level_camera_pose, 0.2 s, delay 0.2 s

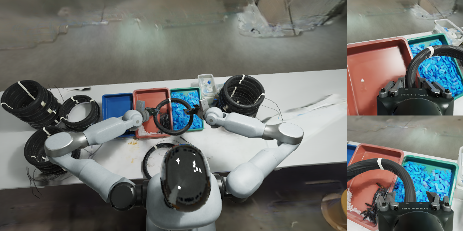R 79 1140 679, -38 69 61, 89 9 45, 73. L -123 1138 668, 35 70 62, 93 -17 -34, 30. Camera 1371, -1 88 48, 100 2 0
R520785420462569561589509545073 L469784417535570562593483466030

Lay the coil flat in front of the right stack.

R519785420462569561589509545000 L469784417535570562593483467000
